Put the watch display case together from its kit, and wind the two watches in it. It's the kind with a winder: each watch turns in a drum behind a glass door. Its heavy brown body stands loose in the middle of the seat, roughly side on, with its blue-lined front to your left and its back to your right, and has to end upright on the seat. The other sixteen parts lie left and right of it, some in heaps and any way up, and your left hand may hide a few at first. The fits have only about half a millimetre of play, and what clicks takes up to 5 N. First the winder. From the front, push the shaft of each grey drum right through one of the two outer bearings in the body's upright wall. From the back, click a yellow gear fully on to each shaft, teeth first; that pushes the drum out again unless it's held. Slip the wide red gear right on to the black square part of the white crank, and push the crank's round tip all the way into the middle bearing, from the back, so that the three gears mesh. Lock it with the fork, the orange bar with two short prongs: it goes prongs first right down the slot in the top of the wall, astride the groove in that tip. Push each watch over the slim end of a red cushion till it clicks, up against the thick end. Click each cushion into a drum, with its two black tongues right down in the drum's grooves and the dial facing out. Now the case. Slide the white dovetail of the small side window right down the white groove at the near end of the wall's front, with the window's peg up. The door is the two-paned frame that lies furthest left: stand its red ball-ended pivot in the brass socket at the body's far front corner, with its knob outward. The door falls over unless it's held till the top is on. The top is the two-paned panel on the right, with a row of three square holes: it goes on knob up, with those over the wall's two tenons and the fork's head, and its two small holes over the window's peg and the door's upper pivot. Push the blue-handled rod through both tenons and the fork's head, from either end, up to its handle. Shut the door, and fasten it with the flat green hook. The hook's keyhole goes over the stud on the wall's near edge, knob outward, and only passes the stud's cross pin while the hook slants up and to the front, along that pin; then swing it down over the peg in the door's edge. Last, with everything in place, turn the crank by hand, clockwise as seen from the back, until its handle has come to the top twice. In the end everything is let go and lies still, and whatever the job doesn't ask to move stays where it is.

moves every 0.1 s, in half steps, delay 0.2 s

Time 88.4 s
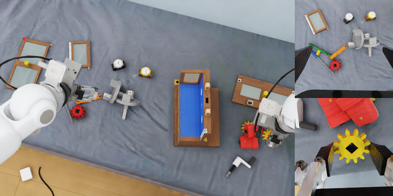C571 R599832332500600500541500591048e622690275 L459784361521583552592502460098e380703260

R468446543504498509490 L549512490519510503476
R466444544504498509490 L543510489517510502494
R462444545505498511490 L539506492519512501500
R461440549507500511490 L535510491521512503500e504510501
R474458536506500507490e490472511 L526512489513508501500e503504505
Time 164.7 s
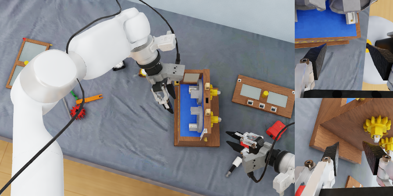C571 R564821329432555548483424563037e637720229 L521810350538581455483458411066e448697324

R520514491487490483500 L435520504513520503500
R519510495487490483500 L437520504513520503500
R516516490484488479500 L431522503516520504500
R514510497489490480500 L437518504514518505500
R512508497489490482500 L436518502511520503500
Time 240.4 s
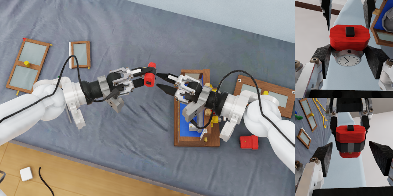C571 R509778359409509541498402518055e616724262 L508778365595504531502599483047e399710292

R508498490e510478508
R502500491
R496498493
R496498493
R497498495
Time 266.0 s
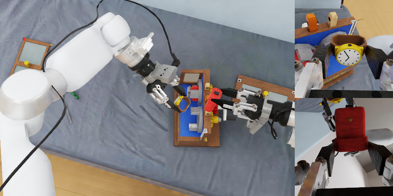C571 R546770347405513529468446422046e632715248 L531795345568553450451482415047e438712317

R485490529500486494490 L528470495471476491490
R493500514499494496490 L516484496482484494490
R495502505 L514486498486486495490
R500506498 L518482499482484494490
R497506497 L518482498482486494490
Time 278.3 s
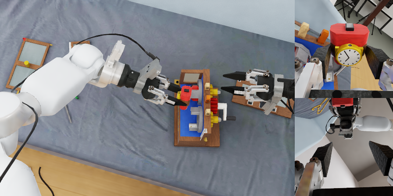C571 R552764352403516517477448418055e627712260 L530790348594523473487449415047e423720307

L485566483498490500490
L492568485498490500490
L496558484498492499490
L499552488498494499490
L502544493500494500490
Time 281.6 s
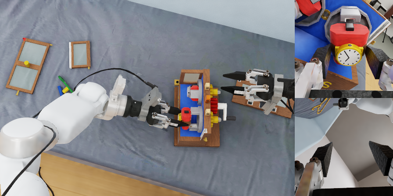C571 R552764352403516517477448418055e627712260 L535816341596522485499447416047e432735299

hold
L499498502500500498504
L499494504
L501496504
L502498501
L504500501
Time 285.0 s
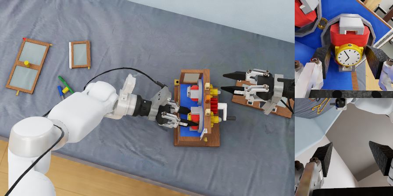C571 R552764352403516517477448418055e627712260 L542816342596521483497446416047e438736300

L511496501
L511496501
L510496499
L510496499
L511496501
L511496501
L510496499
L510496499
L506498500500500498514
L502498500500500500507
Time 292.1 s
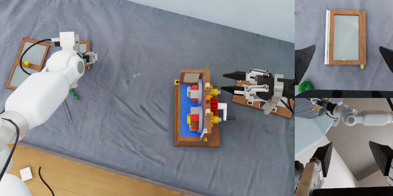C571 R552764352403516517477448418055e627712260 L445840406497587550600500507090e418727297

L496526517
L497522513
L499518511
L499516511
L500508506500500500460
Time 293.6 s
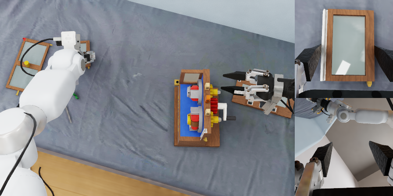C571 R552764352403516517477448418055e627712260 L444849411497587549600500507072e429730302

L498474500
L500458502
L502450500
L502452500
L502458500
L502478500
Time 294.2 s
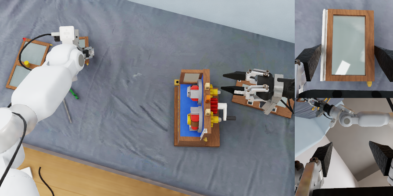C571 R552764352403516517477448418055e627712260 L444840411496587549600500507072e423727301

L502492500
hold
hold
hold
hold
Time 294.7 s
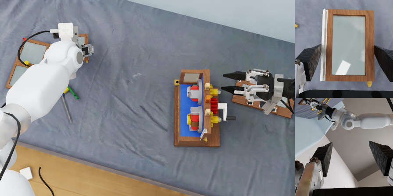C571 R552764352403516517477448418055e627712259 L444836411497587549600500507072e419725299

R487508491498508500500 L509494487501494496490
R473516484496514501500 L523486478499490490490
R458526465495518503471 L541478465500488484490
R447530460493524506471 L549470459499484480490
R460522463495516505479 L537480466498490486490
R458522463495516503494 L540478469500490485490
R457524476495524503500 L544472460499484482490
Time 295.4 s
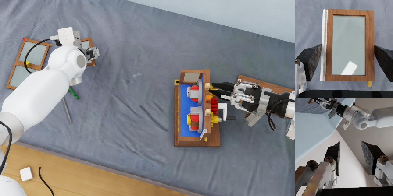C571 R544769349406515531465445424029e633714249 L451832404501588548598489518072e413726294

R450526465493520504500 L545472460499486482490
R450530467493520504500 L547472459499486482490
R451528477495524503500 L548470455499482480490
R452528475493522506500 L547472457499486482490
R451526477493522506500 L545472460499486482490
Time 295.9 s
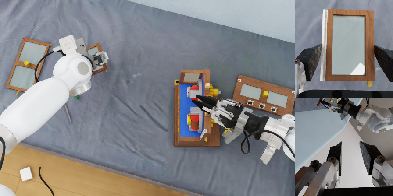C571 R532777344416516551450441436026e634720238 L463825393509587548590473533072e407727288

R452530483493524504500 L547470457499484480490
R450526482493520504500 L545474460498486482490
R449528484493522506500 L545474458498484482490
R450532490493524506500e467552484 L546470455499482480490e491518465
R449532486493520504500 L545472458499486482490e494518467
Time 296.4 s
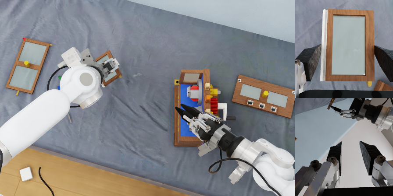C571 R523784342428516568440437451026e631728234 L473818383516586549579459546072e403728281

R455526495493522506500 L549474457499486480490
R457524501495524505500 L552470454498484478490
R456524499495520503500 L549474457498486482490
R459524500495516503500 L547472457498486482490
R466520503495514503500 L549472459499484480490
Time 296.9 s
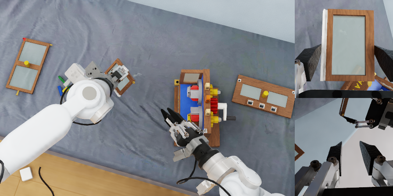C571 R514791342442518579434433466026e623738232 L483811374522583551565449556072e402731275

R471522501495514503500 L544476460499486482490
R483512498498508500500e473528484 L527486477499494490490
R487510497498504500500e478524479 L522488482500494492490
R497510505497506503500 L521486484500492492490e508516482
R493508504498506500500 L526488479500494492490
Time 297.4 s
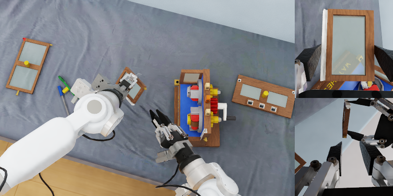C571 R507795342450519584432431476026e615745232 L492806366527581553550441564072e402734269

R495508503498506500500 L521490484500494492490
R494504501 L515492488499496494490
R498506500e487514483 L514492488499496496490
Re488514478 L512492491501496496490
L514494488500498494490
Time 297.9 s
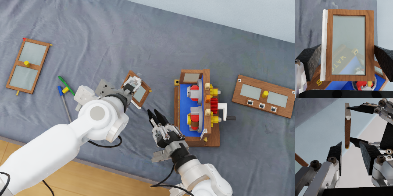C571 R506796343453520586431431478026e612748231 L495804362529580553544440566072e403736267

L512494491499496494490
L509494494
L507496496
hold
hold
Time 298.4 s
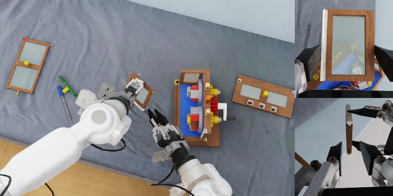C571 R506796343453520586431430479026e610749229 L498802360530579554541438567072e403737265

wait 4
R491504515
R483510531
R479508540
R482506542
R486504533
R488504528
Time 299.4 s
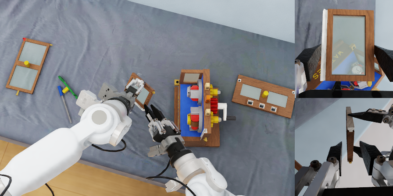C571 R503798348453520586431430479026e606751231 L498802360530579554541438568072e403737265

R494502516500500500474
R498498509502500500474
R503498503502500500484e496504493
R503498503500500500491e498504492
R502500501500500500491
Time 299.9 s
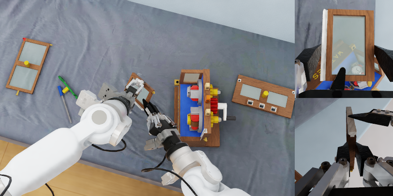C571 R501799352453520586431431478010e603752235 L498802360530579554540438567072e403737265

R502500501500500500491
hold
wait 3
L500500500500500500514
L500502500500500500511
L500500500500500500509
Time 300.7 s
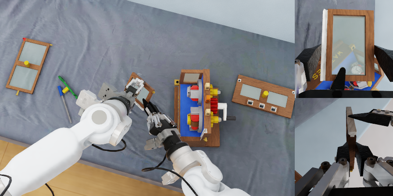C571 R501799352452520586432430478010e603752234 L498802360530579554540438567073e403737265

hold
hold
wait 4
L496488491
L490478484
L493482487
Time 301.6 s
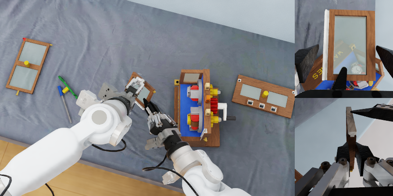C571 R501799353453520586431431478010e603752234 L498802360530579554540438568082e403737265

L494482491
L493480487
L493478489
L494484491e495498487
L497490495e498504486
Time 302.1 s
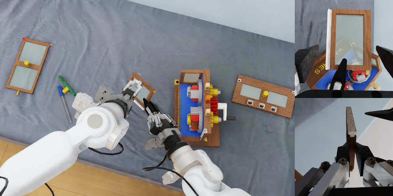C571 R501799353452520586431431478010e603752234 L496797356530579554540438568082e400735263

L499490494
L498488492
L496486493
L494486493
L497492495
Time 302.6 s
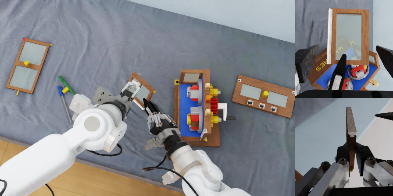C571 R501799353452520586431431478010e603752234 L495795354530579554540438568082e399734262

L498496499
hold
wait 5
R503482512499496494491 L502498491504506499500
R506466523499490490491 L501494481506514499500
R515440542503486487491 L500494469508518500500
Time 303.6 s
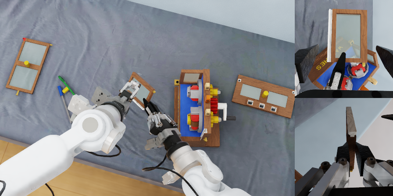C571 R501799352452521585431431478010e603752235 L495793354531578554541438567082e397733261

R519434549502484485491 L500490467510520499500
R519434549503486487491 L502494467508518500500
R519432549503486487491 L498494469508518500500
R518434547502486483491 L502492467510522499500
R522426552504484483491 L499492463510522499500
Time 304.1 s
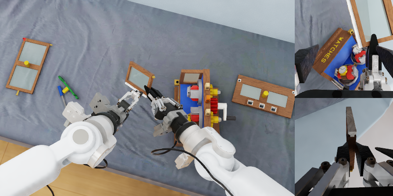C571 R502787360442529576427439468010e611743244 L496790346541573555550432553082e390725256

R516444539504490491491 L498496476504514501500
R521444536503488487491 L498494469506518500500
R523446527499480480491 L505486462514526498500
R525440533504484484491 L499494465510520499500e478462487
R528448522504482484491 L507494461510522499500
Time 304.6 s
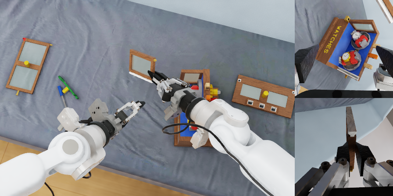C571 R505776367437537568425448458010e616734252 L497788339551568553557427539082e384716254

R534462504500476477491e526450522 L515486455516528496500
R550464494503474472491e535440516 L521486445517530496500
R551468481504474474491 L525488444519530495500
R550488462501474473491 L532490440521530493500
R548498453501474473491 L534494440521528493500
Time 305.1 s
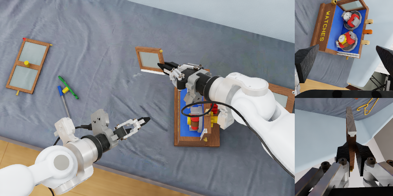C571 R513767365431550552429465440010e623719258 L502783328567557548560421510082e379705252

R541506450501472473491 L531508434522524497500
R537512451500474475491e529426509 L530516432524520498500
R524506473500484485491e519438512 L519516452514512497500
R523510476502484483491 L517522452514508498500
R522516465501480481491 L517528446525508500500
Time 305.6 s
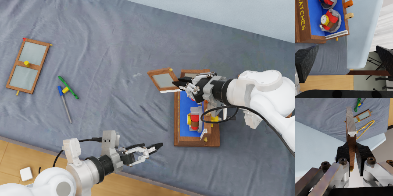C571 R521769353433564537438478425010e630706259 L510783313578544544556419482082e379706249

R519514468500482484491 L520532439518508499500
R518520466499482482491e504448516 L516534442517506502500
R516526459500476477491e500438523 L518532442525508502500
R511518470502482483491 L514528451515506500500e513532462
R512512474502482483491 L512530472513502501500e516534465
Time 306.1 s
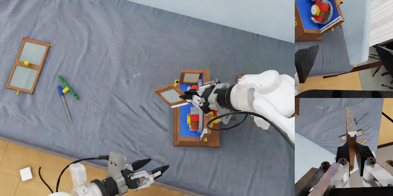C571 R525774344438574526448486416010e632696261 L514787302581536547555425462082e381712243

R516518465500476477491 L513524486523502500500
R518512465499470473491e482428535 L512530507525500500500
R519504468499470473491e475416539 L510528532525500500500
R526492481501470473491 L509520560525498500500
R525488485502474475491 L506518563522496498500
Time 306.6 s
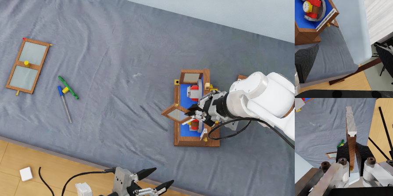C571 R529779335448585513466494406010e629685267 L517793298582527550554434447082e386721236

R516488496502484483491 L503510545514496498500
R516486496502482483491e469432524 L503510534510498499500
R521484493501478479491e460418529 L504506534512498499500
R519484501502484485491 L503506526508498500500
R514486505501488489491 L501504510
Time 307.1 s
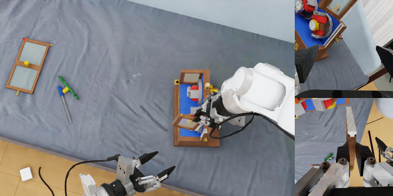C571 R535777329465594503487498401010e623669274 L518796310581517556554443439082e391729236

R516490498501488487491 Le505504488
R511496501501488489491e469454514 Le505506486
R508504500502492491491e469460514
R510512506502496493491
R503512505
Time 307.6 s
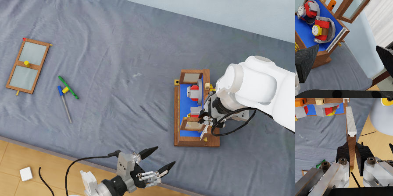C571 R537776329472596500496499400010e617660277 L518796312581517556555444438082e393731235

R500514506
R499516504e485490508
R499514504e484486508
R504506507
R502498510
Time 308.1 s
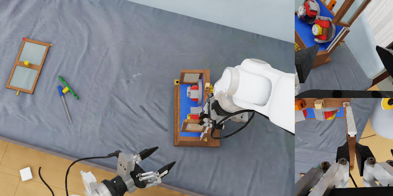C571 R538780328474596500497499400010e614658279 L518796312581517556555444438082e393731235

R500496508
R500496506
R500498506
R500498506
R499498504
hold
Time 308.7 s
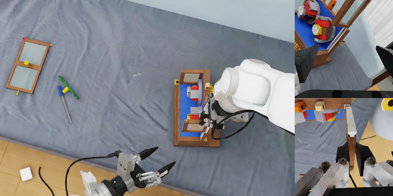C571 R538780329474597500497500400010e613657279 L518796312581517556555444438082e393731235

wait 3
R500506500
R500512500
R500512498
R500508498
hold
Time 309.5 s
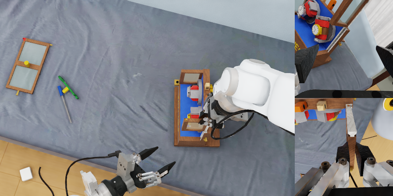C571 R538781329474597501497500400010e613657280 L518796312581517556555444438082e393731235

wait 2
R501504498499498502508
R501506498
R503506497
R501506498
R502506500
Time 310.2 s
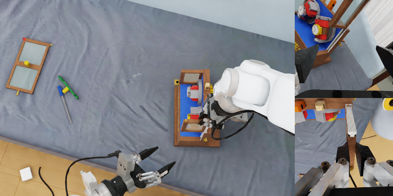C571 R538782329473596500498500400010e613658280 L518796312581517556555444438082e393731235

R502506500e492492502
R500506500e493492504
R500504500
R500508500
R500510500
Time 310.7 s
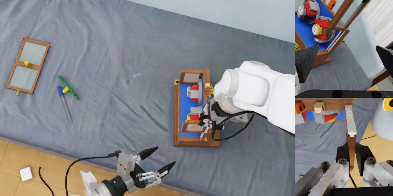C571 R538783329473596500498499400010e612658281 L518796312581517556555444438082e393731235

R500512498
R500512500
R500508500
hold
hold
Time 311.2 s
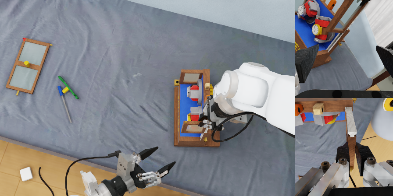C571 R538785329473596500498499400010e612659281 L518796312581517556555444438082e393731235

hold
R500508498
R500516498
R500520498
R500520500
R500520500
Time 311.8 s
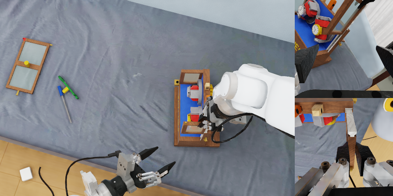C571 R538787329473596500498500400010e611660282 L518796312581517556555444438082e393731235

R500520500
R500520500
R500520500
R500522498
R500522498
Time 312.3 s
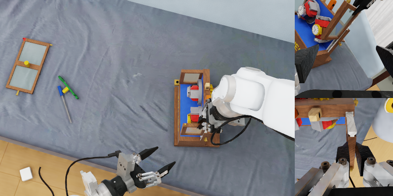C571 R538792329473596500498500400010e611663283 L518796312581517556555444438082e393731235

R500520500
R500520500
R500520500
R500520498
R500520500
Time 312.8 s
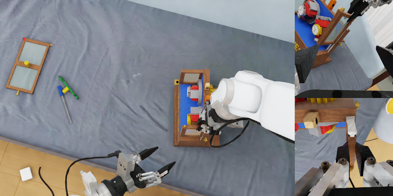C571 R538797329473596500498500400010e610667284 L518796312581517556555444438082e393731235

R500520500
R500520500e506524499
R500520498e508524498
R500518498
R500516500
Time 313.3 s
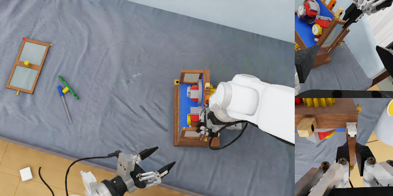C571 R538803329473596500499500400010e610671285 L518796312581517556555444438082e393731235

R500512500
R500512500
R500512500
R500514500
R500512500
